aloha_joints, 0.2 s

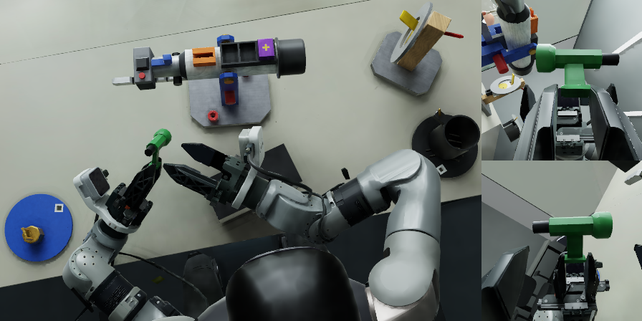R joints -61 -34 101 -28 101 -56 -14, 254 96 166, 61 79 7, 46 -29 -84, 83. L joints -10 12 41 3 -58 81 -70, 254 138 153, 53 -66 53, -49 27 83, 22. Camera 77 42 933, 20 -4 -98, -21 -98 0
[-0.181, 0.201, 0.721, 0.060, -1.005, 1.422, -1.228, 0.26, -1.071, -0.591, 1.765, -0.494, 1.765, -0.980, -0.251, 0.99]

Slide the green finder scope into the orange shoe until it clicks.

[-0.176, 0.201, 0.726, 0.058, -1.014, 1.427, -1.225, 0.00, -1.081, -0.591, 1.752, -0.488, 1.758, -0.983, -0.251, 1.00]
